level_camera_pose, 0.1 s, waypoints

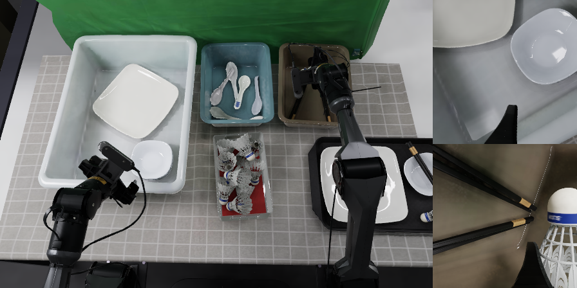R 269 897 615, 5 78 62, -20 -60 77, 43. L -277 798 257, 5 84 53, 78 30 -54, 78. Camera 1016, -4 92 39, 100 4 0
R567724404505578562480440577043 L431700314505584553578530446078

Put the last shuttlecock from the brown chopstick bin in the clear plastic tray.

R567724404504578562481440577042 L431700314506585553578530444078
